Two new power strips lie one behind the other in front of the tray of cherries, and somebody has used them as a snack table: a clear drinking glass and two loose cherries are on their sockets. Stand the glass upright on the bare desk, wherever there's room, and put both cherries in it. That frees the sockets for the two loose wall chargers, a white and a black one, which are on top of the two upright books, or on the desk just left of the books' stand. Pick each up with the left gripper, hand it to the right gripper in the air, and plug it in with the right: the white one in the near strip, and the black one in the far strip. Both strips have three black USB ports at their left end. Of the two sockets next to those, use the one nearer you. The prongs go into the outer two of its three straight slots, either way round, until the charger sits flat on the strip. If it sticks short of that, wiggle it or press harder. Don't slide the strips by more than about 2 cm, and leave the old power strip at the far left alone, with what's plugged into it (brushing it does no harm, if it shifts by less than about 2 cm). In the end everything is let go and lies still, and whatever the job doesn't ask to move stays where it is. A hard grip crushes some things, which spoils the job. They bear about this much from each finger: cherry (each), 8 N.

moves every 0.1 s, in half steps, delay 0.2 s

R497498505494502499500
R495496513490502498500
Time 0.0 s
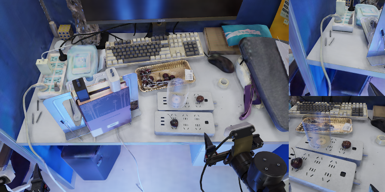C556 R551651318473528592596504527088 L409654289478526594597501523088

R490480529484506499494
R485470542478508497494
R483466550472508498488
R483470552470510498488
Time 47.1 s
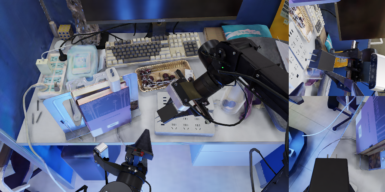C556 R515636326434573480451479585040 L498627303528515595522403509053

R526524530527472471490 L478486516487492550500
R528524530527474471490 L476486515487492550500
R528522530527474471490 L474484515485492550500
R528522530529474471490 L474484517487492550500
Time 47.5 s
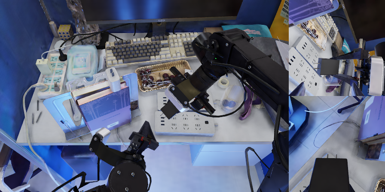C556 R518640332449584483434474571040 L495623306519529594546413517053

R528522532529474471490 L474486515487492550500
R528520534529474471490 L474486517487492550500
R527520538529474471490 L472482515487492550500
R527520538529474471490 L470482514487490550500
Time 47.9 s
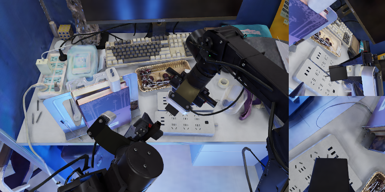C556 R521643337464593491420474555040 L493619309507539592567430525053

R529520539530474472490 L470482514487490550500
R529518539530474472490 L470480516487492550500
R529518539531474470490 L468480516487492552500
R529514539531474470490 L466478517489492553500
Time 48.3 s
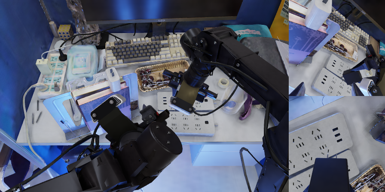C556 R525647343477597502409478536040 L491614312493547588582452532053

R530514541530474472490 L459484528489492553500
R530512541530474472490 L455486542489492551500
R526518542524474472490 L452492555490492549500
R518520541517478475490 L451496557491494545500
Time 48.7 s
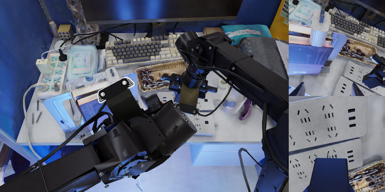C556 R528651349490598515402487517040 L487611318477549584590479537053

R516518532510484480490 L463498541493496533500
R513518525506488483490 L471494529497496526500
R511516525503490486490 L475492523497496524500
R508518522496496489490 L476494515498496518500
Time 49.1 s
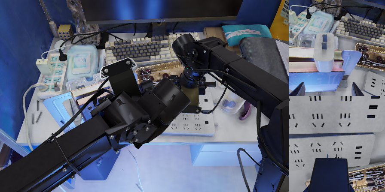C556 R529654354496598520400495504040 L481611327466548581592497540053

R504518519492500490490 L483494505499498512500
R505518513491502492490 L488492499502498509500
R505516507493500492490 L488492499503498507500
R505512505495500493490 L488492499503498507500
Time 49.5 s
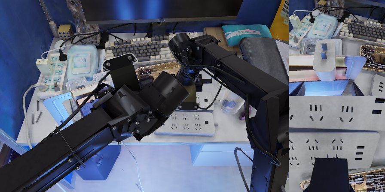C556 R528658358497599516400497501040 L480612329464548580592503540053

R505510505499502494490 L490492498503498505500
R505512503501502494490 L490492498
R507508504501502494490 L494494499
R507508504501500494490 L498498500
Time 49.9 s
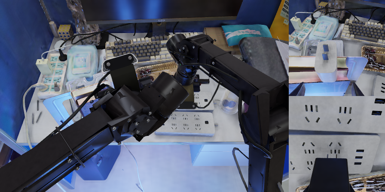C556 R527660358498599513400497501040 L479611329462546580591504541053

R507508504501502494490
R507506506503502495490
R507506504501502494490
R508504502502500492490
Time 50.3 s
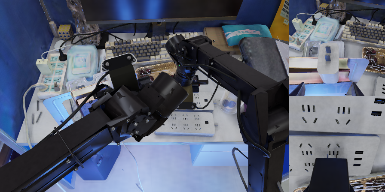C556 R526661358497599513400497501040 L479611329462546580591504541053

R510504502502500492490
R510500502502502492490
R511500504504502493490
R512500502502502492490
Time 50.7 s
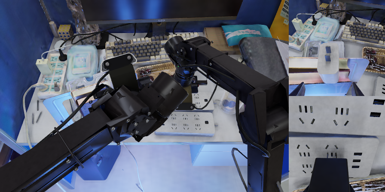C556 R526662358497599513400497500040 L479611329462546580591504541053

R510500502
R506500501
hold
hold
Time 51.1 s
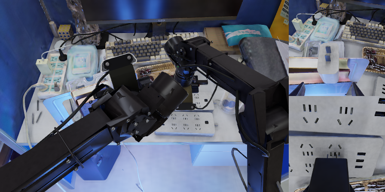C556 R527662359500599514400500501040 L479611329462546580591504541053

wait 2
R498502498
R497502495
R497504495
R496504497
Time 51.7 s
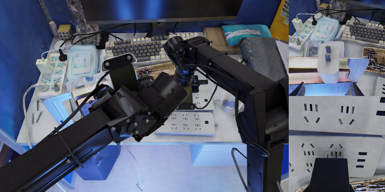C556 R527662358501599513400501501040 L479611329462546580591504541053

R498502500
R500502500
R500504500
hold
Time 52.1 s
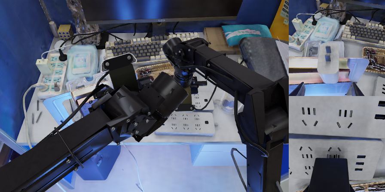C556 R526663358501599513400501501040 L479611329462546580591504541053

R498502502
R498504502
R496504501
R496504501
R493504503
R493506503
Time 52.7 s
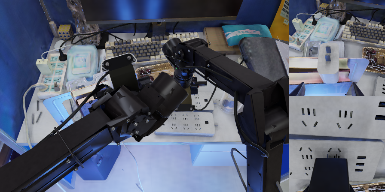C556 R526663358501599513400501501040 L479611329462546580591504541053

R491506502
R491504502
R489506502
R489506502
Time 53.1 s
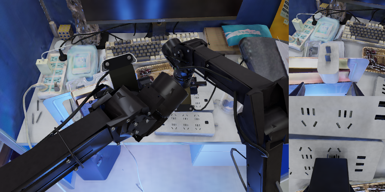C556 R526663358502599514400502501040 L479611329462546580591504541053

R489506502
R489506502
R489506502
R491506502
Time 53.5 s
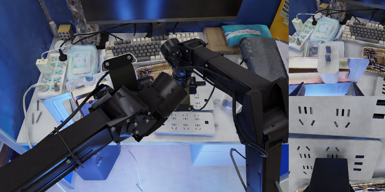C556 R525663358502599514400502501040 L479611329462546580591504541053

R495506505
R498506510
R502506509
R505506507
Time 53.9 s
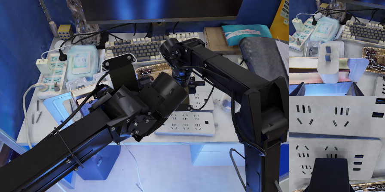C556 R525663359502599514400502501040 L479611329462546580591504541053

R505506507
R501506504
R501506504
R501506506
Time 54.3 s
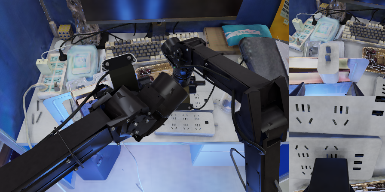C556 R525663359501599513400500502040 L479611329462546580591504541053

R501506504
R501506504
R499506504
R499504504
R499506504
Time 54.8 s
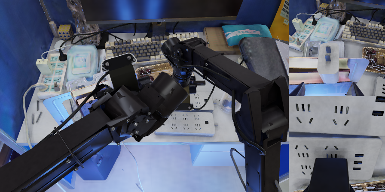C556 R525663359501599513400500501040 L479611329462546580591504541053

R499506504
R499504504
R499504504
R499506504
R498492500
R497478495
R513464486504500503490
R531450480
R529448479
R522460482
R510478482
R503486486
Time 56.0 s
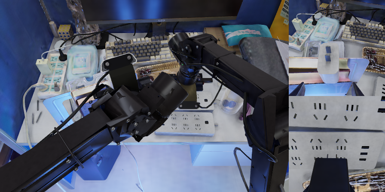C556 R530657358500599516400500502040 L479611329462546580591504541053

R500488490
R500488490
R500488490
R500488490
R499490494
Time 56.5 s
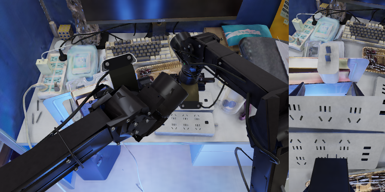C556 R531656357500599515400500502040 L479611329462546580591504541053

R498494498
R498496498
hold
hold
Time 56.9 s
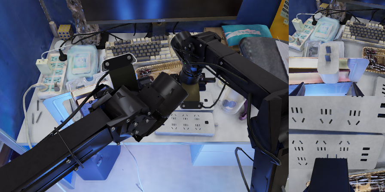C556 R531655356500599515400500502040 L479611329462546580591504541053

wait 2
R493510505
R491518506
R490516508
R492520507
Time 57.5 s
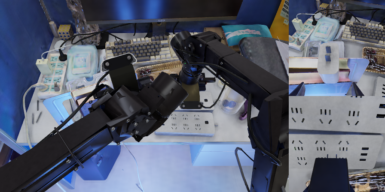C556 R530655356499599515400499501040 L479611329462546580591504541053

R492520507
R492518507
R495520505
R495520505
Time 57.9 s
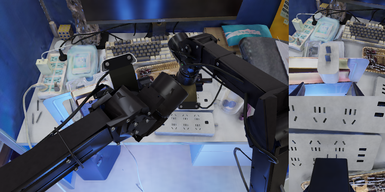C556 R528658357499599515400499500040 L479611329462546580591504541053

R497516504
R498516502
R498516502
R498516502
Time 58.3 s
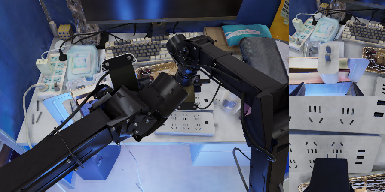C556 R528659357499599516400499500040 L479611329462546580591504541053

R498514502
R500512502
R500510502
R502508500
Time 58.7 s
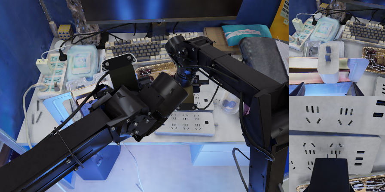C556 R527660358499599515400499500040 L479611329462546580591504541053

R502508500
R502508500
R502508500
R502506500
hold
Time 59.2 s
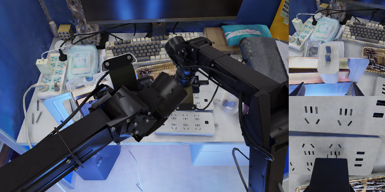C556 R527661358499599515400499501040 L479611329462546580591504541053

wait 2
R500502502
R500504502
R500504502
R498504502
R498504502
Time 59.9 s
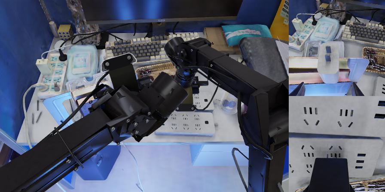C556 R527662358499599515400499501040 L479611329462546580591504541053

R500506502
R500504502
R500504500
R498504500
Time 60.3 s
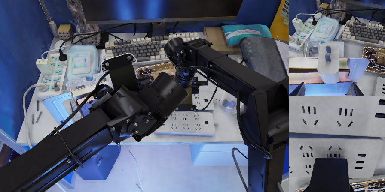C556 R527663358499599515400499501040 L479611329462546580591504541053

R498504500
hold
R498504500
R496504501
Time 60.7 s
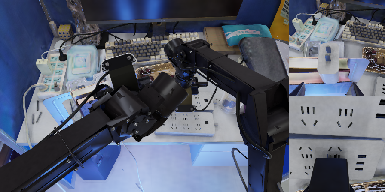C556 R527663358500599515400500501040 L479611329462546580591504541053

R494504501
R494504501
R494504501
R492504500
R490504500
R490506500
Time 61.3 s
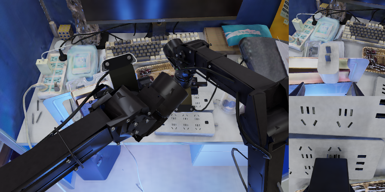C556 R526663358500599515400500501040 L479611329462546580591504541053

R488506499
R487506501
R487506501
R487506501
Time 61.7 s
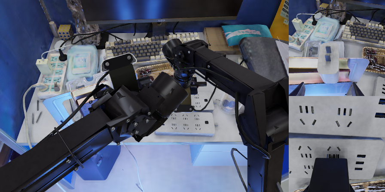C556 R526663358501599516400501501040 L479611329462546580591504541053

R489506502
R493506505
R496506507
R499508506
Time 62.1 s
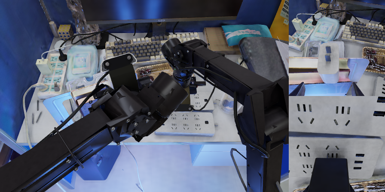C556 R526663359501599516400501501040 L479611329462546580591504541053

R503502505
R503498505
R501498504
R501496504
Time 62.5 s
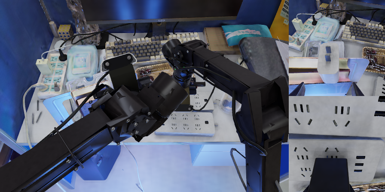C556 R526665359500599514400500502040 L479611329462546580591504541053

R501496504
R501496504
R499496504
R499498504
